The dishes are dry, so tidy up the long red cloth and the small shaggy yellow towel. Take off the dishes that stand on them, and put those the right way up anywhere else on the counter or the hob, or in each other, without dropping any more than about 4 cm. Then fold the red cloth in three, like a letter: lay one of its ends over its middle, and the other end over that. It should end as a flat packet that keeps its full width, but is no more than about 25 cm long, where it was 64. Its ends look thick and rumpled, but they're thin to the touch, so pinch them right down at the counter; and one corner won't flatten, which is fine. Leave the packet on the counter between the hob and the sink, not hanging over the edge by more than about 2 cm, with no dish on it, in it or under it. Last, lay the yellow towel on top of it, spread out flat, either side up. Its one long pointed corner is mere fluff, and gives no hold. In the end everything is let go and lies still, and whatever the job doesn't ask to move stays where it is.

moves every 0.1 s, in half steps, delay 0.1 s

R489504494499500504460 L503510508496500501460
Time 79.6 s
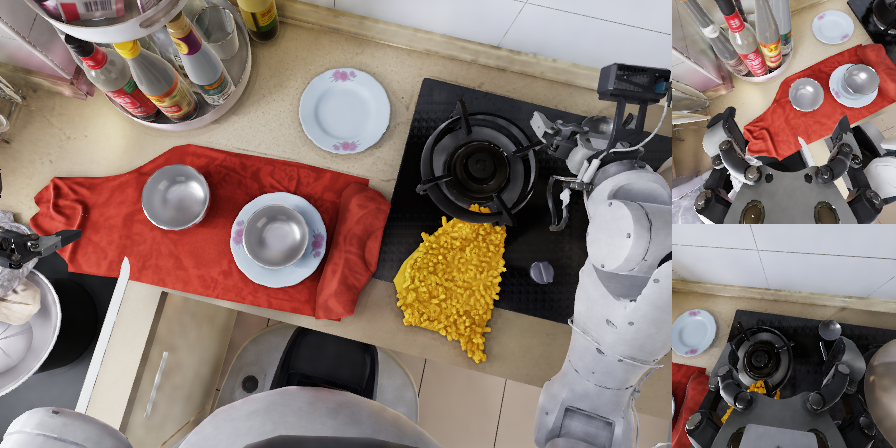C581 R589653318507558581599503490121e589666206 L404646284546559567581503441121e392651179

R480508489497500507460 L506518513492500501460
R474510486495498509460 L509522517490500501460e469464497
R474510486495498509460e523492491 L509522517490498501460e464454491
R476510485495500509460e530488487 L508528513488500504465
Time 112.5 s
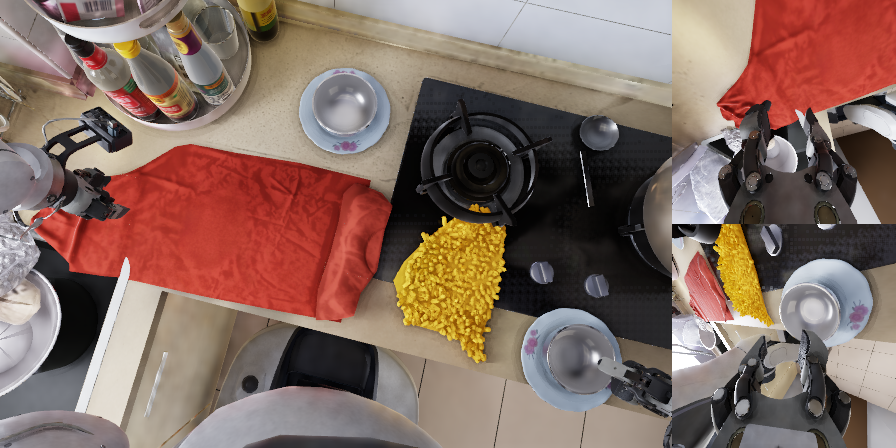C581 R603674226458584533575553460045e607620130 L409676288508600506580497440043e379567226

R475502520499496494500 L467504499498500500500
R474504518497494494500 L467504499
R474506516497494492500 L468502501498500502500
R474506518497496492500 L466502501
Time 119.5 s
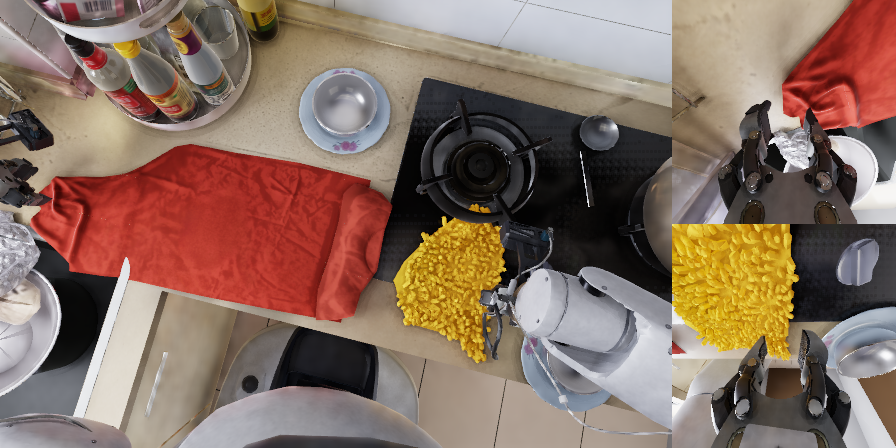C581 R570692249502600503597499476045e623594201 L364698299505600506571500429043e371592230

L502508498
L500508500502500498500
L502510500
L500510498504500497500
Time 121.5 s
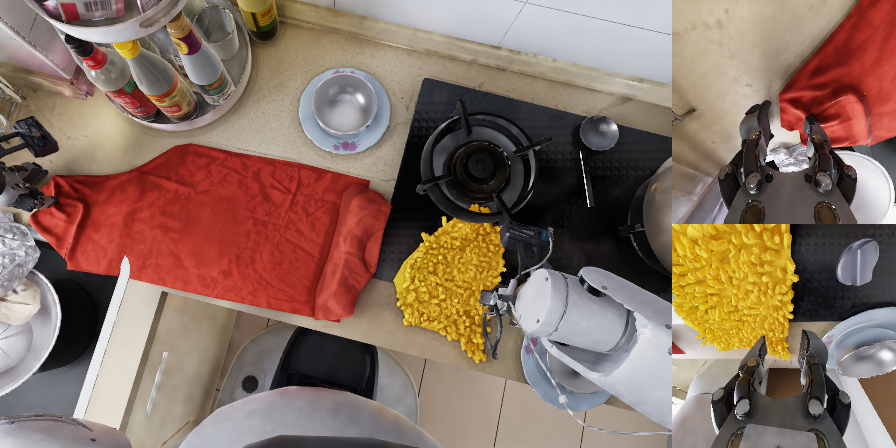C581 R570692249502600503597499476045e623594201 L365704299511599512570500429043e371595230

hold
hold
L500502498502500500460
L500502498502500500460
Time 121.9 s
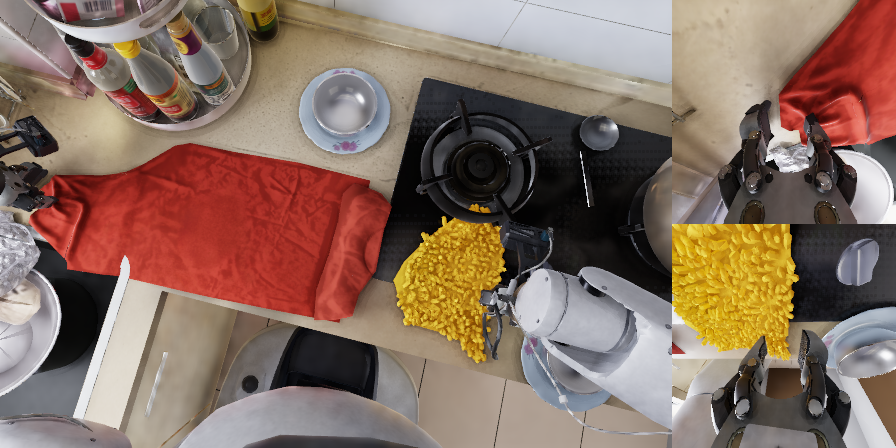C581 R570692249502600503597499476045e623594201 L365704300512599512571500429037e370595230

L497502496498500502470
L501504496498500500488
L504502499500500498493
L502502498500500500493
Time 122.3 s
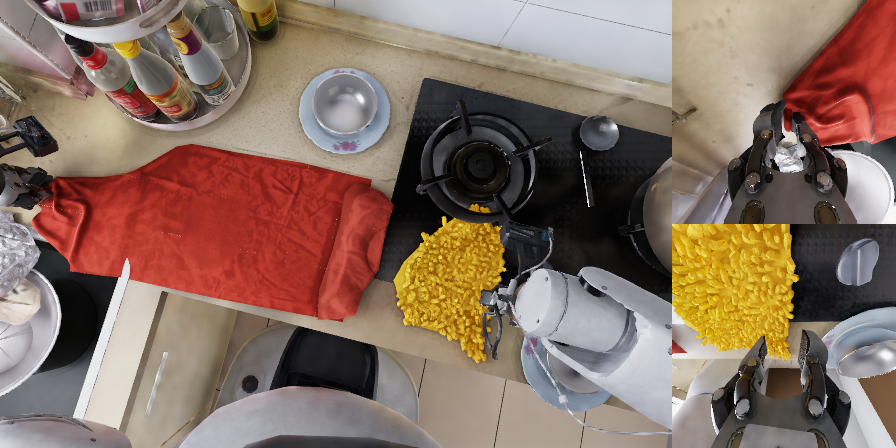C581 R570692249502600503597499476045e623594201 L365704299511599512571500429008e371595230

L500502498500500500493
hold
hold
hold
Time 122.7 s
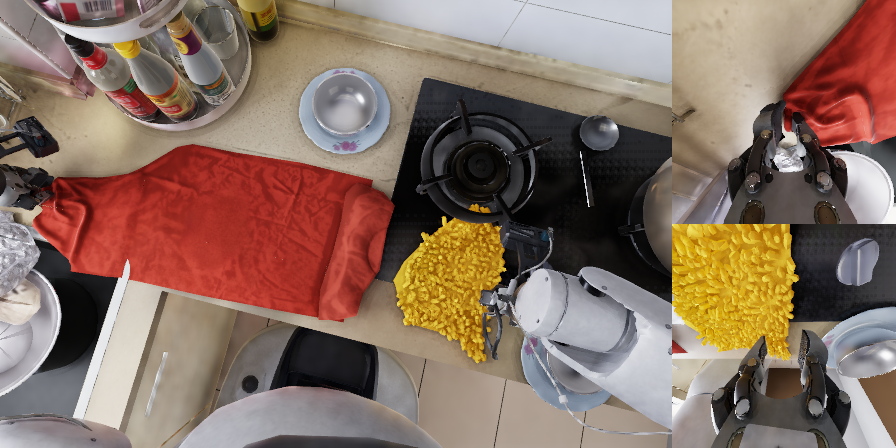C581 R570692249502600503597499476045e623594201 L365704299512599512571500429008e371595230

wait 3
L488498502
L477494506
L471492508
L473476508497498505493
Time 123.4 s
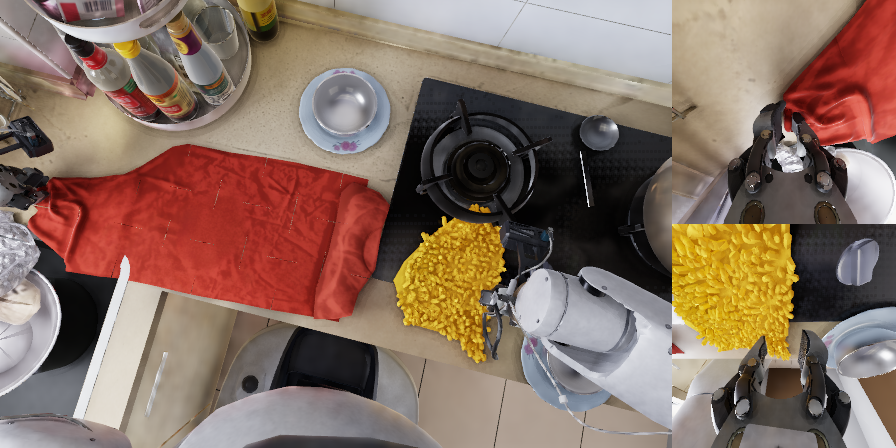C581 R570692249502600503597499476045e623594201 L362704299512599511570500429008e370596230

L473460510495498507493
L492432513492498511493
L505412509485494518493
L529402506483492521493
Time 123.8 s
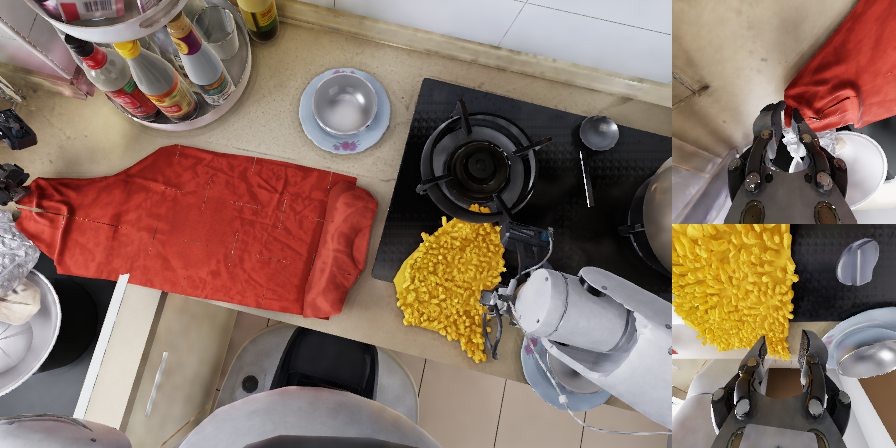C581 R570692249502600503597499476045e623594201 L358695299505600503572499431008e371592231

L542404500483488519493e530418526
L558410493482484517493e537420529
L566418492480480517493
L577432488482476513493
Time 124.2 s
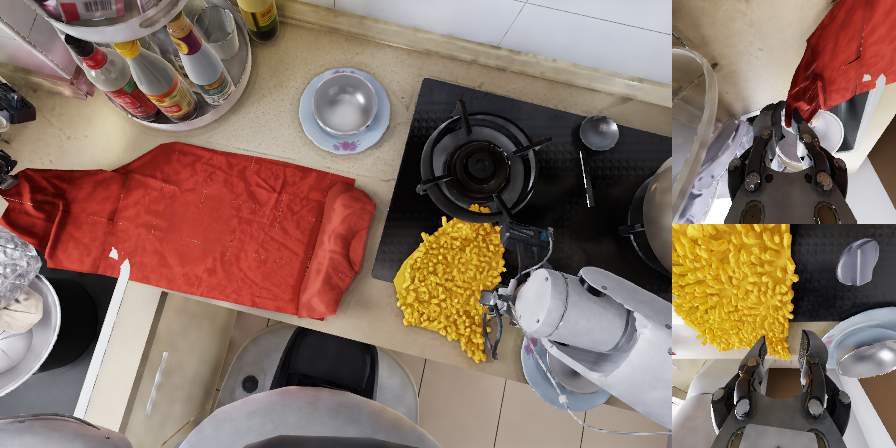C581 R570692249502600503597499476045e623594201 L367676297492599489581500441008e377578235

L581440490485472510493
L559462491491480505493
L538480498496488503493e537460521
L530488496496490503493e537462521
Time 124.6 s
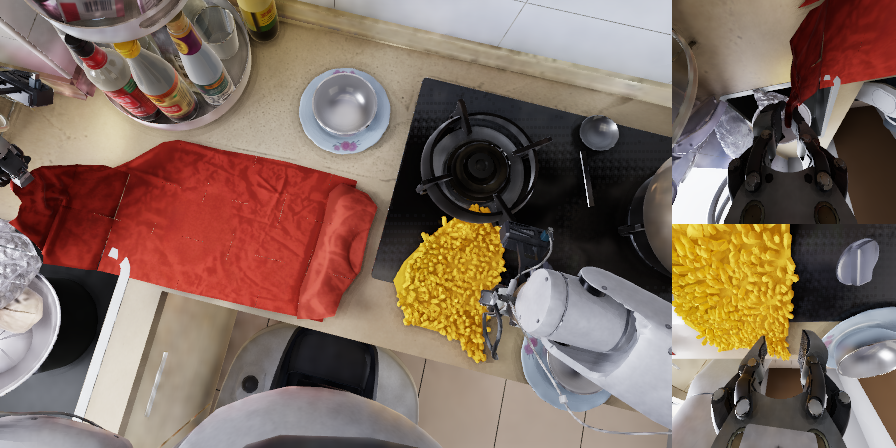C581 R570692249502600503597499476045e623594201 L380667295490597479590500456008e383570239

L523486494497490505493
L527490494496488503493
L530488496496490501493e528476514
L522490499e530474514
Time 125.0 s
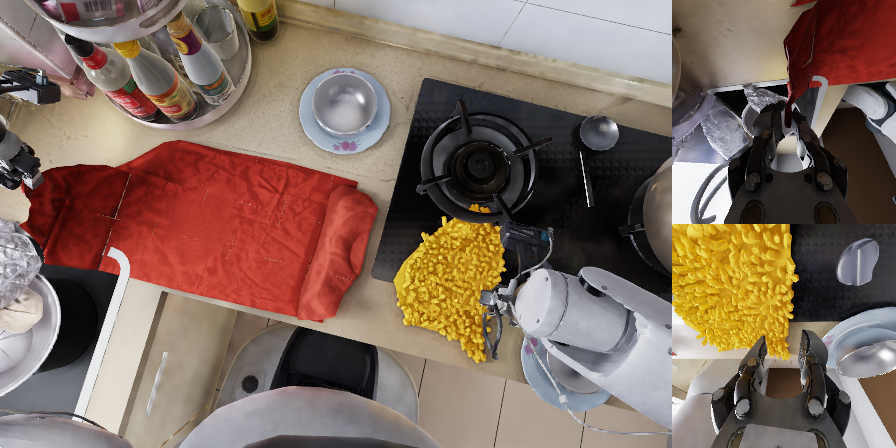C581 R570692249502600503597499476045e623594201 L386665294490596475593500464008e388565242

L516494498498492502493
L525496494498488502493
L531494493498488500493
L532492495500490500493
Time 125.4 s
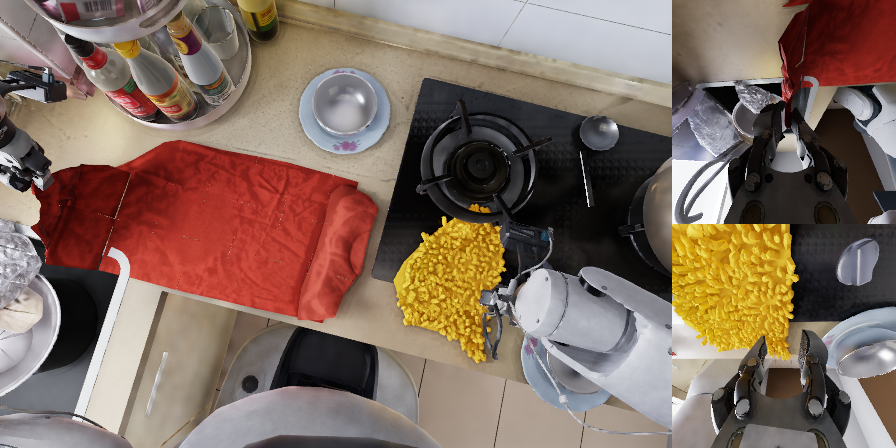C581 R570692249502600503597499476045e623594201 L390664293491596473596500471008e393561244

L530492498500488500493e529478508
L532492497500488500493e532476509
L526496496500490502493
L529500494500488500493
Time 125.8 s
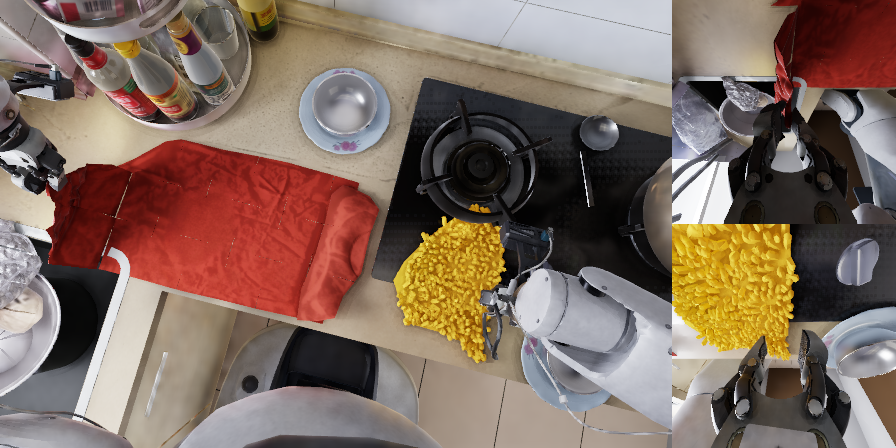C581 R570692249502600503597499476045e623594201 L396663292494596472598500479008e397558245

L532500495500488500493
L532498497502490500493
L532498497502488500493
L530498498502488500493e519486503
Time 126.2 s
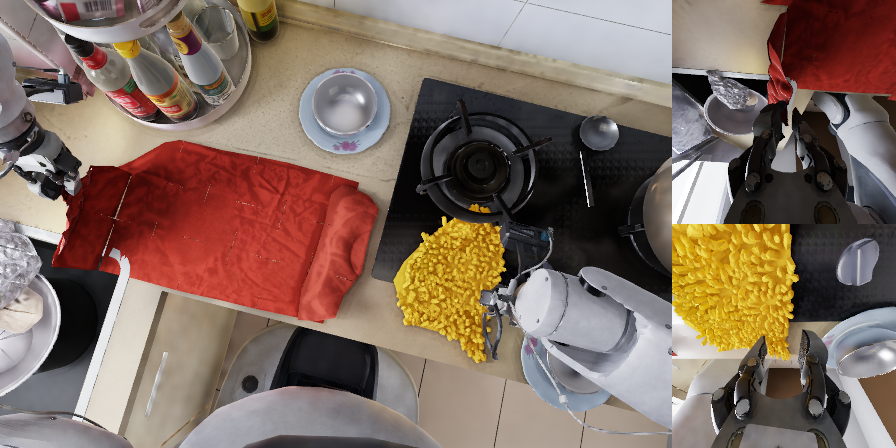C581 R570692249502600503597499476045e623594201 L402663291496596472599501489008e398557245

L530500500502490500493e519486503
L528504496502490502493
L531506493502490500493
L532504495504490499493
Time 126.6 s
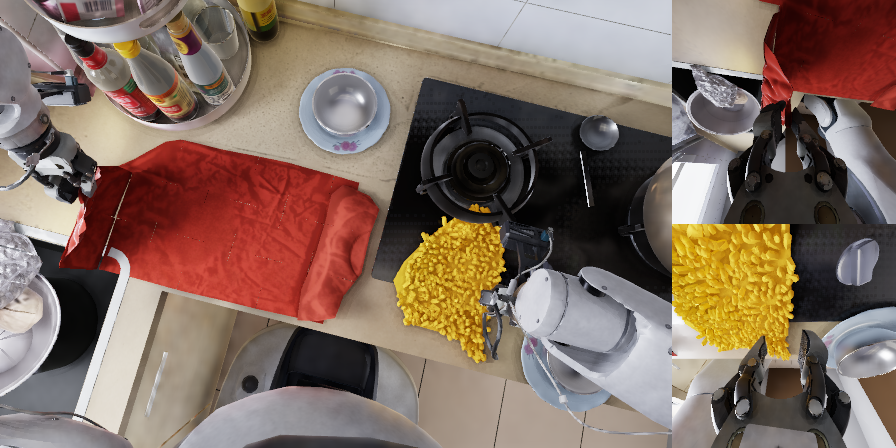C581 R570692249502600503597499476045e623594201 L407664290499596473600501498008e400556245

L532504499504488499493
L532504497504488499493
L520502499
L520504497502496500493
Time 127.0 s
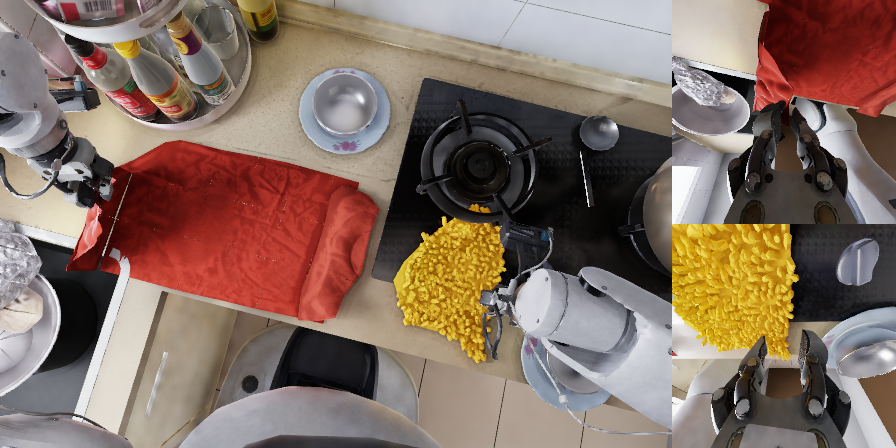C581 R570692249502600503597499476045e623594201 L413666289501597474600501506008e400555245

L526506500504492501493
L530510498504490499493
L530510496504492499493
L529512494504490499493
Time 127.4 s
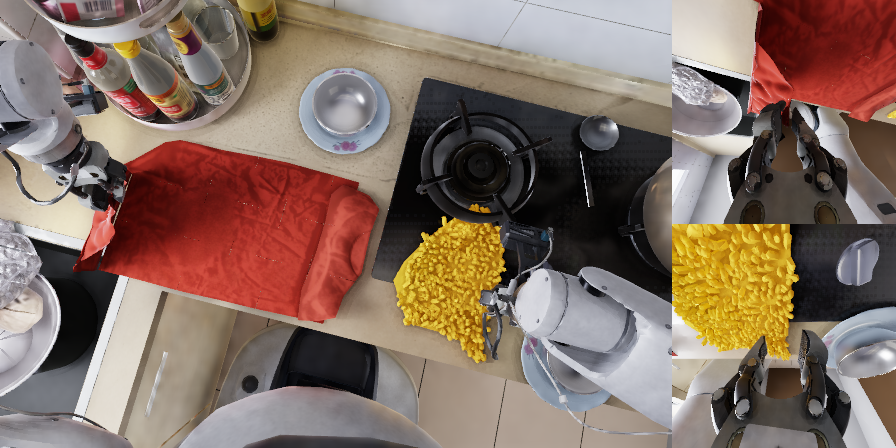C581 R570692249502600503597499476045e623594201 L417668288502597477599501512008e401555245

L532512495504490499493
L526510496504494499493
L524512496504494501493
L524516496504492501493
